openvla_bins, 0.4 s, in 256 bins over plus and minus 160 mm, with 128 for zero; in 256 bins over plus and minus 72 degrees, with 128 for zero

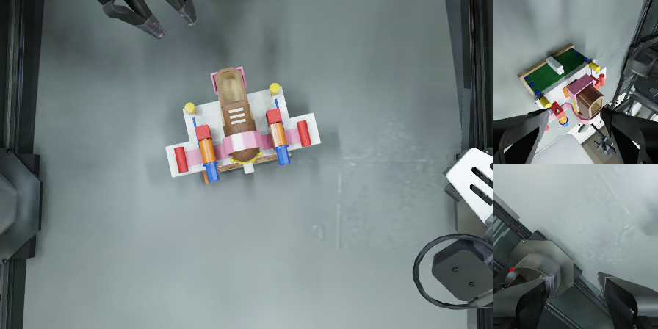R 300 51 504, 12 8 99, -71 -69 15, 53. L -98 -186 509, 57 47 67, 78 -6 -62, 53. Camera 714, -1 -7 -100

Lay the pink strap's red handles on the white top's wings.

done
